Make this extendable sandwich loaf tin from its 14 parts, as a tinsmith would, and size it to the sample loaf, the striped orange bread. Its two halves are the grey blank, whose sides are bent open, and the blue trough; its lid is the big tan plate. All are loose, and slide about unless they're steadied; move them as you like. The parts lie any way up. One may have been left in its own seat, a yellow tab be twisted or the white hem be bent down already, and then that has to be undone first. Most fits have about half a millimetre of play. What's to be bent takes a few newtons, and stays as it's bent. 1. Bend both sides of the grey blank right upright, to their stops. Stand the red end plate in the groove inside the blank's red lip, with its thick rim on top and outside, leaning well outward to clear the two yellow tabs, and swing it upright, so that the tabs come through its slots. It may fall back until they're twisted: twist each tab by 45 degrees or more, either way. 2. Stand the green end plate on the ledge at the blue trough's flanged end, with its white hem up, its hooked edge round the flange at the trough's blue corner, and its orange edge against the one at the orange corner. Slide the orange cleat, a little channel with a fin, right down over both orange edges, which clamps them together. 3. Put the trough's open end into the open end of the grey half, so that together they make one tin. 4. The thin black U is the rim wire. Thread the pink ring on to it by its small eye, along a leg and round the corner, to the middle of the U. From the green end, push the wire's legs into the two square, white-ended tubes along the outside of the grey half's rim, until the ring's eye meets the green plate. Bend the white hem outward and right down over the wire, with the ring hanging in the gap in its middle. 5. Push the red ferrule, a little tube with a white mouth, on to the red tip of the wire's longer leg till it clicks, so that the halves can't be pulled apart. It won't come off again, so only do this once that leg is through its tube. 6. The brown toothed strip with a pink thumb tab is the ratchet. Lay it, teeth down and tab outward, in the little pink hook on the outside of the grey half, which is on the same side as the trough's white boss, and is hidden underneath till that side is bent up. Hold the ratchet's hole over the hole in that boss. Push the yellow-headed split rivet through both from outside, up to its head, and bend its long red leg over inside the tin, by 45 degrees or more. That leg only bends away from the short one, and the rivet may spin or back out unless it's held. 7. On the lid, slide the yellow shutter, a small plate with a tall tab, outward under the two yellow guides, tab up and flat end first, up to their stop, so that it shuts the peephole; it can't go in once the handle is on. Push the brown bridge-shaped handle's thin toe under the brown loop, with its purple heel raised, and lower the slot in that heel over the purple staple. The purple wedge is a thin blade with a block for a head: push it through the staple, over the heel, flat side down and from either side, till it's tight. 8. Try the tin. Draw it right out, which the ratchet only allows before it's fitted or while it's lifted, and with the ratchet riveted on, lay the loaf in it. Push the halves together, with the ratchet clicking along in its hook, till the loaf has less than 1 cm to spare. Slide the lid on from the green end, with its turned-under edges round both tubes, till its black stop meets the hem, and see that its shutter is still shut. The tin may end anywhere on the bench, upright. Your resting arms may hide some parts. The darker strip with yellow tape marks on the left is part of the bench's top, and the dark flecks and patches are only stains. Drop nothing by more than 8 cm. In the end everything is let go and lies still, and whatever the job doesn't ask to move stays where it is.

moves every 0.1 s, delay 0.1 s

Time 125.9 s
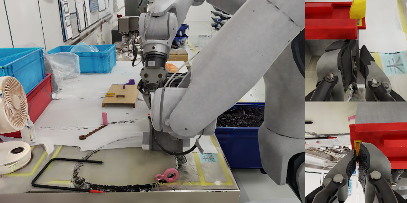C522 R500575414496585447597491479003e540495513 L521583402509558581599500489003e563485345

R500499499498515490498
R501499500498515490498
R501499500499515490498
R501499500499514490498
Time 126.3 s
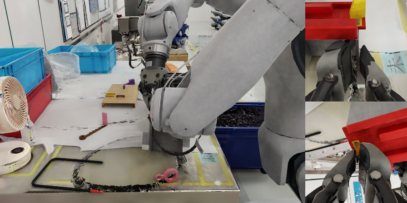C522 R500575414496584446588477458003e539496514 L521583402509558581599500489003e563485345

R500499500499514490498
R500499500499515490498
R500499500499515490498
R500499500498515490498
